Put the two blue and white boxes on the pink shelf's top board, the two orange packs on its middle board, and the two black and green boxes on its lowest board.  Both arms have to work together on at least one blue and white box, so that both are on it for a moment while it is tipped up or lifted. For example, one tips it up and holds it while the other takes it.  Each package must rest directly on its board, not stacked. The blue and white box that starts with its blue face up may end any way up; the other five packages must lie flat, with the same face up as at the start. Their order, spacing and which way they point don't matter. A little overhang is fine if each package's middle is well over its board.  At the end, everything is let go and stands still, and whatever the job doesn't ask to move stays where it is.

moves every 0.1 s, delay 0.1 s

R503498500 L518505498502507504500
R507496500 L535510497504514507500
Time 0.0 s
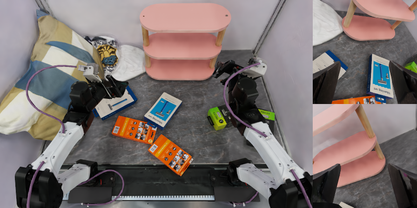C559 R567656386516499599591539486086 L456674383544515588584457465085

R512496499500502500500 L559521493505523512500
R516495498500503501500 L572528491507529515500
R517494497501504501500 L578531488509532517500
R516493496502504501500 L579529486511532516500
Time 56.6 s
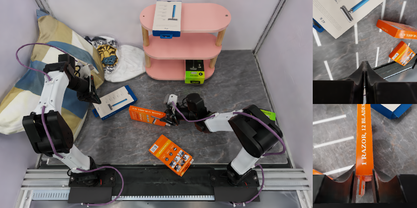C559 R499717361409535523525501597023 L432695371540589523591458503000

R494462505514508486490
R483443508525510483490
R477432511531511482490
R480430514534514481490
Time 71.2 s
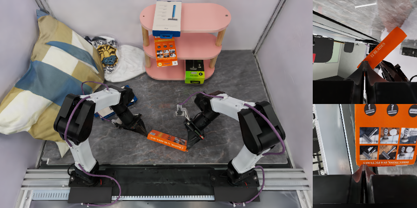C559 R526715325429552452516578560000 L483717338550573453550520584000

R494485525479515510500 L506487509469485504500
R494487523483514509500 L506489510473487503500
R494488517490510509500 L506490505481491501500
R492489513496507509500 L505492502486494500500
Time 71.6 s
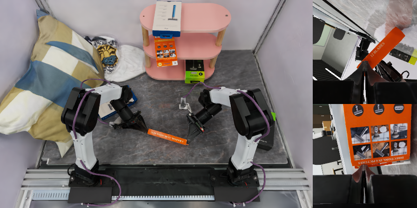C559 R527715331423542451522589541000 L484717342553564444538541583000

R492490510498505509500 L505495500490496500500
R492492509499504509500 L504498500491497500500
R492495509499504509500 L504501500492497500500
R493498508500504509500 L503504499492497500500
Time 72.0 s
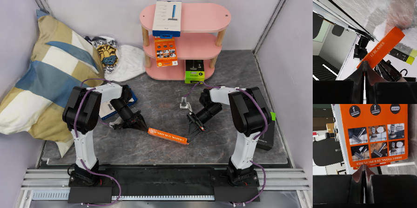C559 R527716332422540451523590538000 L484716342554562443537544582000

R497496505501504509500 L500504500493498500500
R501495503501504509500 L496505499493498500500
R504491500500504509500 L491503499492499500500
R508488496498503508500 L487500499492499501500
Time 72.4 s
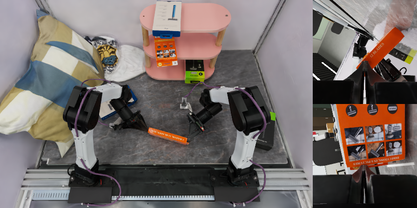C559 R528717333422540452521590539000 L484717343555561443536545582000

R510480494496504506500 L483491497493501502500
R512471492494504504500 L480481497493502503500
R507463494504505503514 L478476496503510503500
R501457497515505502506 L476473496513517504500
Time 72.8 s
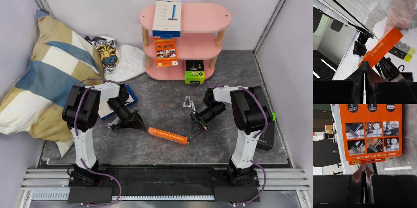C559 R530716334420538454519589541000 L481716344557559442535546581000

R494455499526505501519 L474474495522524504500
R491459500530505499510 L473475494527527505500
R489471499530505498532 L473479494528529505500
R489480500529505497522 L473484493527530506500
